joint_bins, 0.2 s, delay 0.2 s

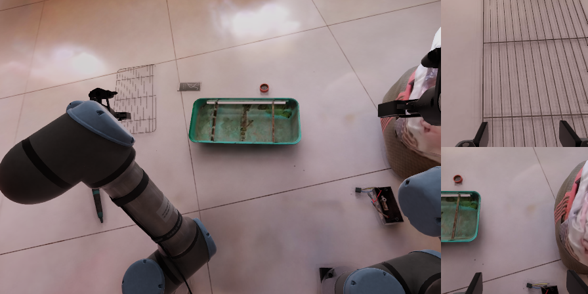R joints -72 -53 -112 -78 83 17, 369 -338 429, 47 1 -88, -2 -100 -2, 88. L joints -48 -118 -113 -12 74 34, 622 565 67, 50 9 -86, 9 -99 -5, 75. Camera 10 3 962, 46 11 -88, 4 -99 -11

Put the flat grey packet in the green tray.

128 128 128 128 128 128 255 109 113 164 92 137 166 216
